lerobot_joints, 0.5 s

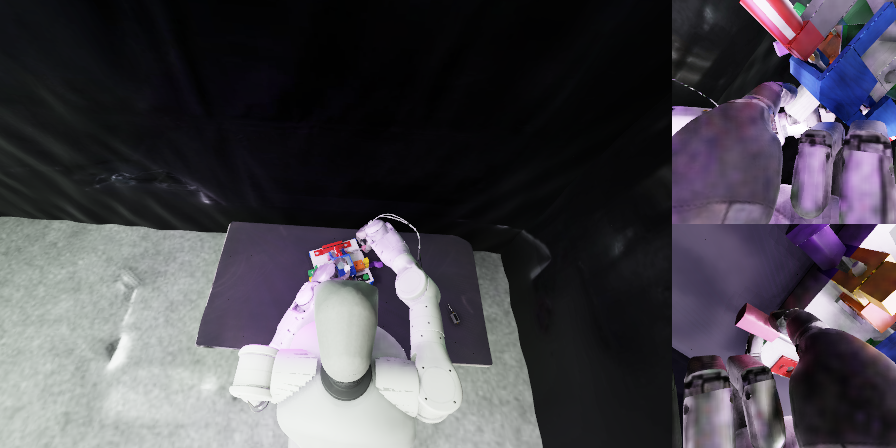R joints 90 -1 -39 29 -83 18 14, 598 -73 56, -16 -11 -98, -94 -29 18, 14, tips -36 -84 195, -34 -105 195, -18 -75 99, 1 -78 91, 19 -87 80. L joints 6 -14 66 105 -127 1 -17, 452 1 132, 39 -78 -49, 91 42 4, 17, tips -41 83 195, -40 109 195, -17 75 101, 3 76 93, 21 82 84. Camera -86 36 1324, 53 2 -85, 8 -100 2
{"right_j1.pos": 90.1, "right_j2.pos": -1.3, "right_j3.pos": -39.0, "right_j4.pos": 28.8, "right_j5.pos": -83.0, "right_j6.pos": 18.5, "right_j7.pos": 14.4, "right_grip.pos": 15, "right_thumb_x.pos": -36.3, "right_thumb_y.pos": -83.7, "right_thumb_z.pos": 195.5, "right_index_x.pos": -33.7, "right_index_y.pos": -105.2, "right_index_z.pos": 195.0, "right_middle_x.pos": -17.6, "right_middle_y.pos": -74.7, "right_middle_z.pos": 98.9, "right_ring_x.pos": 1.1, "right_ring_y.pos": -78.3, "right_ring_z.pos": 90.5, "right_little_x.pos": 19.3, "right_little_y.pos": -86.8, "right_little_z.pos": 80.1, "left_j1.pos": 6.4, "left_j2.pos": -14.2, "left_j3.pos": 65.7, "left_j4.pos": 104.8, "left_j5.pos": -127.0, "left_j6.pos": 0.9, "left_j7.pos": -17.2, "left_grip.pos": 18, "left_thumb_x.pos": -40.8, "left_thumb_y.pos": 82.8, "left_thumb_z.pos": 194.6, "left_index_x.pos": -40.2, "left_index_y.pos": 109.2, "left_index_z.pos": 195.4, "left_middle_x.pos": -16.6, "left_middle_y.pos": 74.8, "left_middle_z.pos": 100.8, "left_ring_x.pos": 2.8, "left_ring_y.pos": 75.5, "left_ring_z.pos": 92.7, "left_little_x.pos": 20.6, "left_little_y.pos": 82.5, "left_little_z.pos": 84.1}

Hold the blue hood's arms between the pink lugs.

{"right_j1.pos": 90.6, "right_j2.pos": -0.5, "right_j3.pos": -37.8, "right_j4.pos": 31.8, "right_j5.pos": -82.1, "right_j6.pos": 19.0, "right_j7.pos": 11.9, "right_grip.pos": 10, "right_thumb_x.pos": -36.4, "right_thumb_y.pos": -83.5, "right_thumb_z.pos": 195.6, "right_index_x.pos": -33.7, "right_index_y.pos": -105.2, "right_index_z.pos": 195.0, "right_middle_x.pos": -17.6, "right_middle_y.pos": -74.7, "right_middle_z.pos": 98.9, "right_ring_x.pos": 1.1, "right_ring_y.pos": -78.3, "right_ring_z.pos": 90.5, "right_little_x.pos": 19.3, "right_little_y.pos": -86.8, "right_little_z.pos": 80.1, "left_j1.pos": 6.3, "left_j2.pos": -14.2, "left_j3.pos": 65.7, "left_j4.pos": 104.8, "left_j5.pos": -127.0, "left_j6.pos": 0.9, "left_j7.pos": -17.3, "left_grip.pos": 11, "left_thumb_x.pos": -41.2, "left_thumb_y.pos": 81.9, "left_thumb_z.pos": 195.0, "left_index_x.pos": -40.4, "left_index_y.pos": 109.7, "left_index_z.pos": 195.7, "left_middle_x.pos": -16.6, "left_middle_y.pos": 74.8, "left_middle_z.pos": 100.8, "left_ring_x.pos": 2.8, "left_ring_y.pos": 75.5, "left_ring_z.pos": 92.7, "left_little_x.pos": 20.6, "left_little_y.pos": 82.5, "left_little_z.pos": 84.1}
